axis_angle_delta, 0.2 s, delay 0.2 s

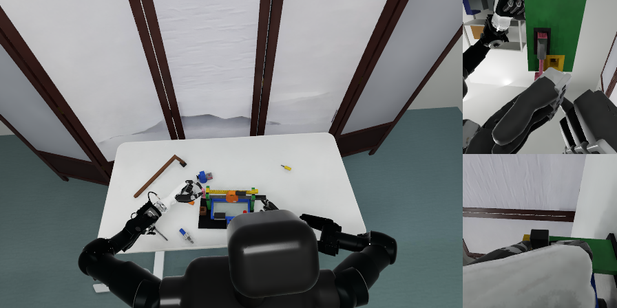R 405 -102 110, 89 44 15, 14 6 -99, 22, tips -18 141 185, -14 179 189, -25 143 149, -46 148 144, -68 151 138. L 422 147 164, -7 -98 19, 100 -7 -1, 11, tips 45 123 188, 46 177 194, 49 130 148, 69 134 140, 89 138 129. Camera -104 41 1182, 57 -2 -82, -4 -100 -1

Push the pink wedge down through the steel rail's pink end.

right gripper: 0.0; thumb: 0.0 -0.1 0.0; index: 0.0 0.0 0.0
left position: 0.0 0.0 -0.6; rotation: 0.60 0.75 0.27 0.6; gripper: 0.0; thumb: 0.0 0.0 0.0; index: 0.0 0.0 0.0; middle: 0.0 0.0 0.0
